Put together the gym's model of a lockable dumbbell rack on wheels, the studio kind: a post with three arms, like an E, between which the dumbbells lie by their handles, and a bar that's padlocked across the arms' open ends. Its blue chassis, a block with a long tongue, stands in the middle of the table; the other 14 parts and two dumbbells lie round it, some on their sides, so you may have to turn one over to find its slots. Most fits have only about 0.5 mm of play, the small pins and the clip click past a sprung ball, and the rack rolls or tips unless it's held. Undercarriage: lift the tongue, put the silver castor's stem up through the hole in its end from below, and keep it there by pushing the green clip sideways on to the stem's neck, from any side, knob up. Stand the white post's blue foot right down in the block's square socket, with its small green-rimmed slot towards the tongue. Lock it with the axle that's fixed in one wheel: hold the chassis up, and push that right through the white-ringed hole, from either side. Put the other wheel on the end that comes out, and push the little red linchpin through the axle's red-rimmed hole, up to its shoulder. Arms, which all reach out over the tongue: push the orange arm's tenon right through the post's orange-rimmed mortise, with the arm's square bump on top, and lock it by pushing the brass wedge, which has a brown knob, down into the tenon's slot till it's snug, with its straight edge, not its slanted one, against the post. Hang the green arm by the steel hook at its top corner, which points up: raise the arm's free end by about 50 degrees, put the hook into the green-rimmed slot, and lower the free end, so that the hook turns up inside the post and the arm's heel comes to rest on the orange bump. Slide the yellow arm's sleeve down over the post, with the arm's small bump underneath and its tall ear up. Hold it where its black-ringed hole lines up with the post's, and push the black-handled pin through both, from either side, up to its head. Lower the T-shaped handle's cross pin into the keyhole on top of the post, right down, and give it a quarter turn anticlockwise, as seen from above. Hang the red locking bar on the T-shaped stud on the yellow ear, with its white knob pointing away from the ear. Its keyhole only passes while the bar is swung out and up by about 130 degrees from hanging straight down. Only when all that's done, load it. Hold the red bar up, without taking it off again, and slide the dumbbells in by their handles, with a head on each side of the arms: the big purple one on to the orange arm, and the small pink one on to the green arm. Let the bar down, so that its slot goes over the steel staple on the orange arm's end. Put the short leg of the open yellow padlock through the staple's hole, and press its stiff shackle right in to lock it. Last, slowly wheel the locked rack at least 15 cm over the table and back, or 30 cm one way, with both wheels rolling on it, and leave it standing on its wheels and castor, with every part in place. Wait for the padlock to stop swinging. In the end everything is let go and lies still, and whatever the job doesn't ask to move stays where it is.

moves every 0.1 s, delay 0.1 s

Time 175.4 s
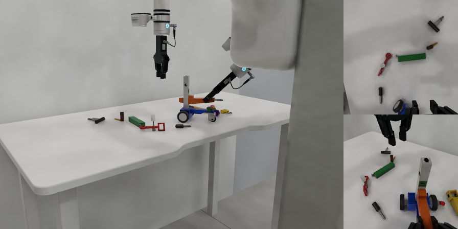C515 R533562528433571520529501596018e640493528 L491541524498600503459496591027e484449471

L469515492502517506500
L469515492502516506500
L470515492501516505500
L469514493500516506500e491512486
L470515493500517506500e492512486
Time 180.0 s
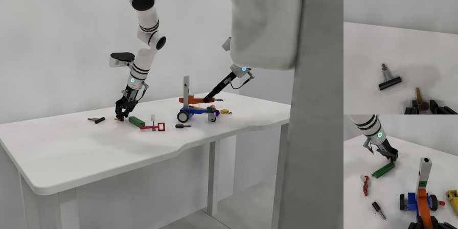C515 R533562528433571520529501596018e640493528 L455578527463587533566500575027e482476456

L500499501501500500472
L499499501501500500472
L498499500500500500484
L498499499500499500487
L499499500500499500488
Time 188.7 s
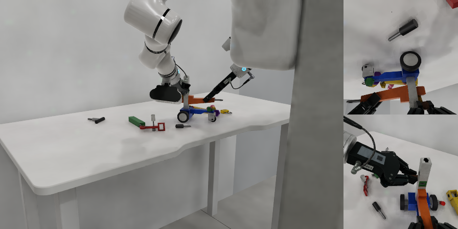C515 R533562528433571520529501596018e640493528 L511556530523551583405494530012e495496411

L501508499
L500506499
L500503498
L500503498
L500503498
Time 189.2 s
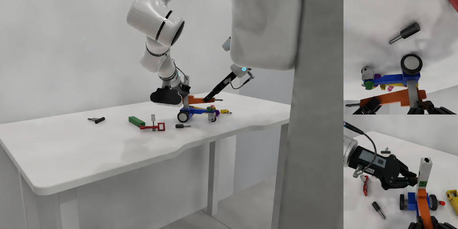C515 R533562528433571520529501596018e640493528 L511558531523551583405495529012e496497412

L500502498
L500502498
L500502498
L500502498
L500502498
L500502499
L500502499
L500502499
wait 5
R500500501500500500514
R500500501500500500514 L500501499
R500500500500500500512 L500500500500500500514
L500500500500500500505
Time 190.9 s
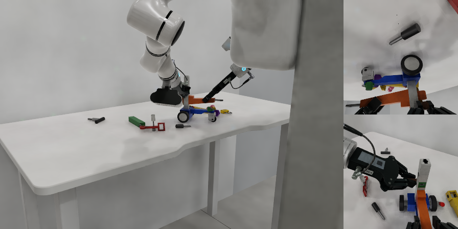C515 R533562528432571520529500596029e640493529 L511558530523551583405495530013e496497412

R503499498
R505497498 L499495504
R510491497 L498494502
R515487496 L498493500
R514488496 L496492493
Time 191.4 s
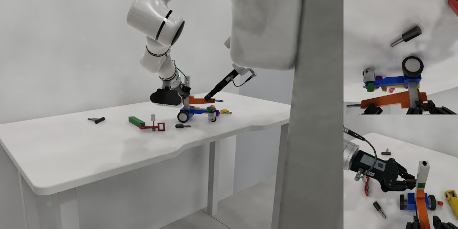C515 R535559527432571520529501596030e642492528 L512558530523551583405495530018e496497411

R513490497 L495491488
R508495498 L492492484498498499500
R504500499 L490492483497497499500
R501501500 L485499486493495499517
L482506489488492497517
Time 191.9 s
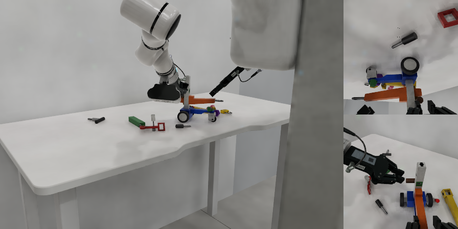C515 R539555526432571520529501596030e646489528 L508556522521556580403502524023e494494406

L480506494487492499511
L481506495487492498500
L483507496487491497500
L483506496487490498500
L484506496488489498500
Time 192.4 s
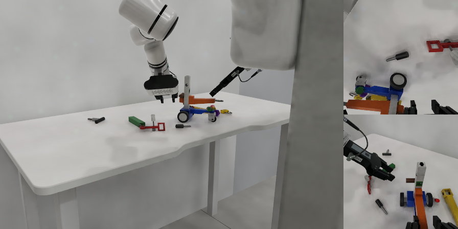C515 R539555526433571520529501596030e646489528 L498560517512573568401510507034e493494409

L483506496489489498500
L483506496489489498500
L483506496488488499500
L483507497488488499500
Re501502495 L483506498489488499500
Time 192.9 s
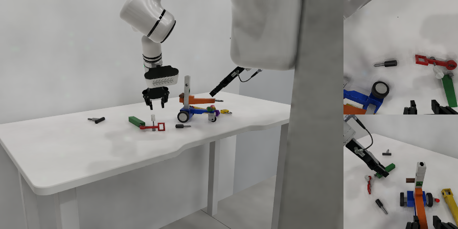C515 R539555526433571520529501596030e646489528 L487566512501587548403513478034e491495419

Re502502495 L483506497489487500500
L486505497490489501500
L492503500494494501500
L493502501496494500500
L493502500496493500500
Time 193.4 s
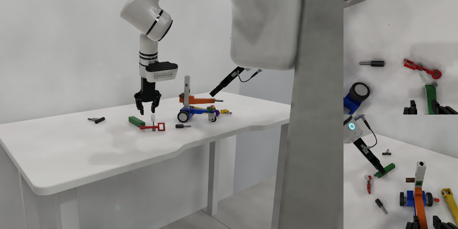C515 R539555526433571520529501596030e646490527 L480569509493594534408507461034e490495429

L493502501496494501500
L495501501497495500500
L496500502498496500500
L496501502498496500500
L496501501497496501500
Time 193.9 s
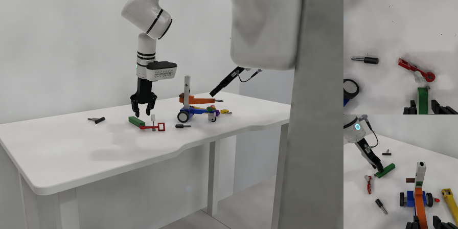C515 R539555526433571520529501596030e646490527 L476571508489596526413504451034e490494434

L496501501497496501500e495494510
L499500503e495495506
L499498504
L500498503
L501499503
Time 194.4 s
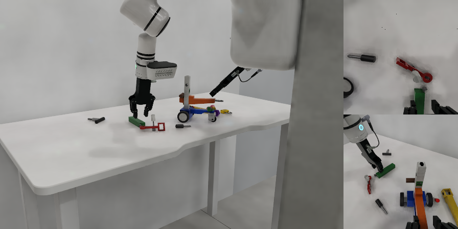C515 R539555526433571520529501596030e646490527 L475572508487597522415501447034e489492437

L501499503
L501499503
L501499502
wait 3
L499507503
L498512504
L498513502
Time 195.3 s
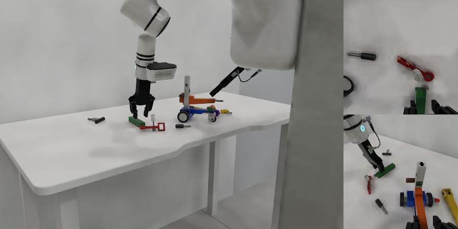C515 R539555526433571520529501596030e646490527 L474573509487597523415501447034e489492437

L499508501
L500507501
L500507502
L500508501e497497503
L499508501e496496502
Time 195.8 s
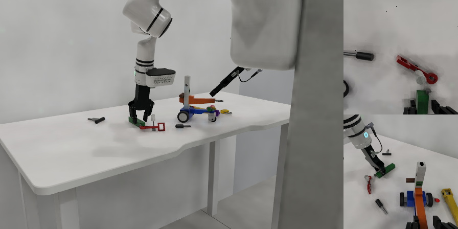C515 R539555526433571520529501596030e646490527 L474577510488597523415502447034e490493438

L497505501
L498504501
L499505501
L500504500
hold
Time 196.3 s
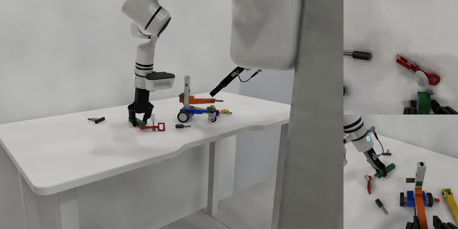C515 R539555526433571520529501596030e646490527 L473580510487597523415501447034e489492439

L501501500500500500466
L501501500500500500466
L500501499500500500478
L500501499500500500479
L500500499500500500479
L500500499500500500479
hold
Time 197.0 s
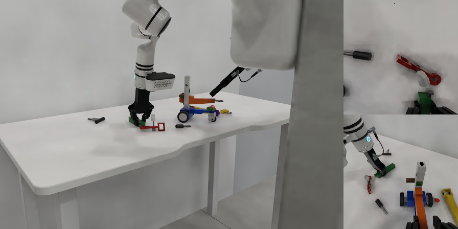C515 R539555526433571520529501596030e648489527 L474580510487596523415502447021e489492439

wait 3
R501500503500499503500 L500498499
R503499506499497507500 L500495499
R507500512498496511500 L500485501500501500490
R509500515497494514500 L500476502500502500490
R511501516497493515500 L502473505503507500490
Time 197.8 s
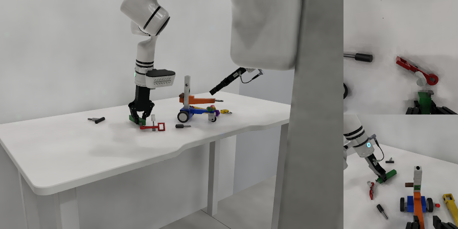C515 R539554529423562514524507597030e653486525 L474577509488597522415501448021e488491438

R511501516498493516500 L505475505505513499490
R509499514496494516500 L506478502505515499490
R507496513495494515500 L506479503505516500490
R496481510493493508500 L507479504506517500490
R486468505491493501500 L506479504507516500490
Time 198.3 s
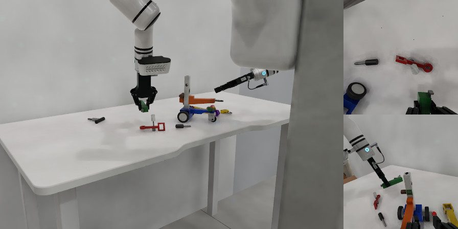C515 R543553536408540501509519598030e657485518 L478565511496595532404505473021e483488432

R481462501493493498500 L505482504506513501490
R483467499494494495500 L505484504506511501490
R484468498494494494500 L505485504506511501490
R484467499494494494500 L504486503505511501490
R484467499494494494500 L504485503505511501490
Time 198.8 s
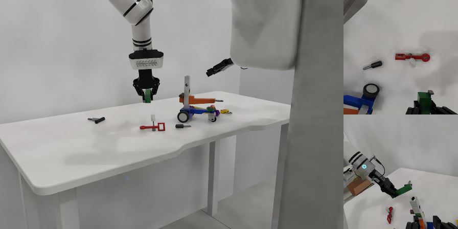C515 R534535536412545484502536593030e652468542 L482556513504591542400505500021e479485426

R484467499495494494500 L504484504506510501490
R484467499495494494500 L504485504506510501490
R484467499494495494500 L505485504506511501490
R483467498495495494500 L505485504506510501490
R483467497495495493500 L505484504507510502490
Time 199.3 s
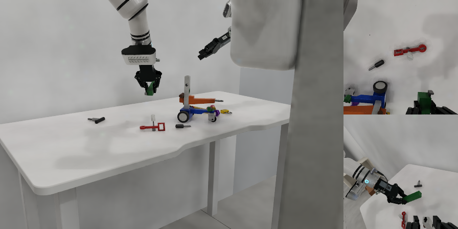C515 R527520536419551473500547588030e641449557 L484550514511587548402502519021e477483422

R483466498494494492500e469460511 L506483504508512503490
R486472500496495494500e475471506 L504485503506509502490
R492488494497497492500 L505484504507510502490
R497501487493501488500 L507480505510514503490
R500510484493502487500 L508478505511514504490
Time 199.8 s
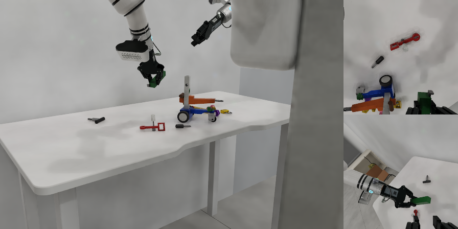C515 R521509534429559462505558581030e627433561 L488543515518581555408494539021e476481417

R502517483494503486500 L507478504510513504490
R503515485496502489500 L508479504511514504490
R502510487498501492500 L508479505511514504490
R501506494499501496500e496503501 L513483506511512504490
R500502497e503508502 L515487507512512505490
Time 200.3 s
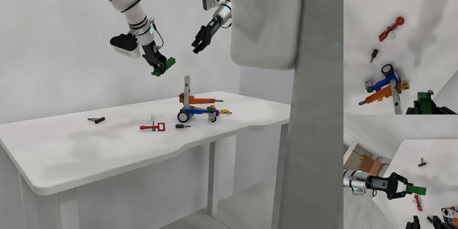C515 R522515527439568460521563575030e617427562 L493532517528571565425475561021e477480412

L519490507512512505490
L520490509512512505490
L521491509513512505490
L519492508512510504490
L513495505508506502490
